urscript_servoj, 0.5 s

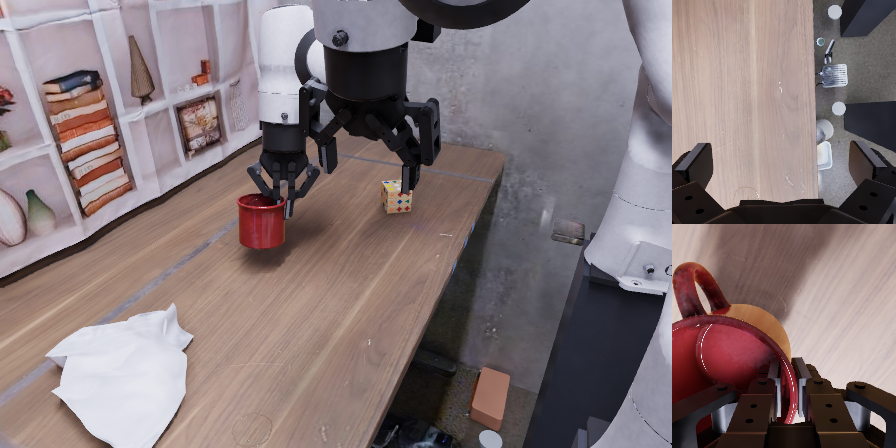R joints 8 28 15 -108 5 138 32, 586 15 116, -3 18 -98, -86 -50 -7, 8. L joints -4 -39 6 -153 -11 117 53, 350 215 305, 5 -24 -97, -100 3 -5, 85. Camera 178 663 516, 37 -79 -49, -91 -42 0
servoj([0.1376, 0.4864, 0.2634, -1.8930, 0.0898, 2.4024, 0.5570]) # right
rq_move(230) # right
servoj([-0.0677, -0.6731, 0.0971, -2.6730, -0.1974, 2.0376, 0.9203]) # left
rq_move(0) # left

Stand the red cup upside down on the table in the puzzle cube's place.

servoj([-0.1627, 0.3008, 0.4137, -2.0352, 0.5832, 2.2536, 0.1580]) # right
rq_move(255) # right
servoj([-0.2505, -0.4603, 0.3024, -2.6000, -0.5655, 2.1085, 1.2334]) # left
